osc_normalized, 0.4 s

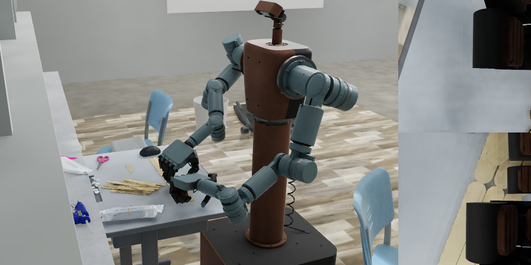R 435 77 29, -34 -18 -92, -94 13 33, 24, tips -72 -77 104, -73 -110 111, -51 -121 109, -14 -82 63, 5 -92 53. L 437 231 18, -5 9 -99, 59 -80 -10, 78, tips -76 68 112, -90 156 115, -67 171 112, -12 83 61, 8 92 53. Camera 938 1682 849, -32 -88 -34, -94 34 0

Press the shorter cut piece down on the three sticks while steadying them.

[-0.012, 0.036, 0.017, -0.038, 0.029, 0.082, 0.63, 0.000, 0.000, 0.000, 0.000, 0.000, 0.000, 0.000, 0.000, 0.000, 0.000, 0.000, 0.000, 0.000, 0.000, 0.000, 0.000, 0.000, 0.000, 0.000, 0.000, 0.000, -0.06, 0.000, 0.000, 0.000, 0.000, 0.000, 0.000, 0.000, 0.000, 0.000, 0.000, 0.000, 0.000, 0.000, 0.000, 0.000]
